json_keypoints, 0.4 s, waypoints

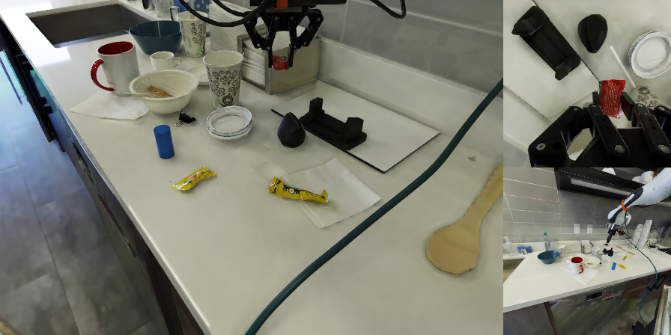R 632 -148 145, 18 10 -98, -54 84 -1, 31. Camera 69 -422 387, 67 40 -63, 51 -86 -1
{"arm": {"points": [611.3, -159.5, 262.6, 646.1, -169.4, 145.4, 618.6, -126.5, 144.7]}}

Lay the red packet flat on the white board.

{"arm": {"points": [727.0, -187.6, 209.5, 750.0, -190.8, 91.4, 744.5, -171.3, 91.5]}}
